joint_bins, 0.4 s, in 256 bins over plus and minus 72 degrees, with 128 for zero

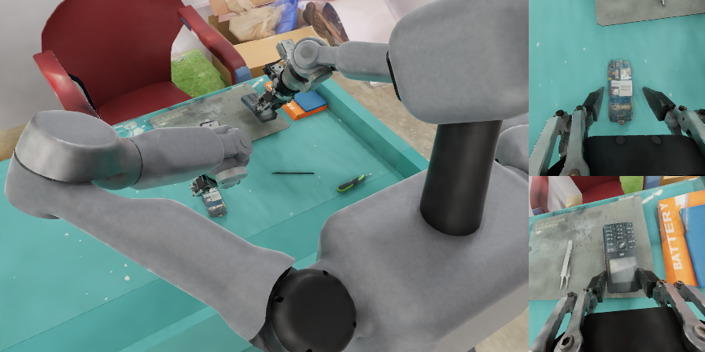R joints 26 53 -64 75 131 -35 45, 718 -150 49, 53 12 -84, 5 -99 -11, 54. L joints 125 57 -78 -112 -147 6 -47, 526 108 33, 50 -7 -86, -14 -99 0, 64. Camera -210 388 877, 61 -35 -71, -50 -87 0

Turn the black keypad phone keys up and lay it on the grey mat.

132 136 116 120 133 130 130 108 129 127 127 128 128 128 127 182
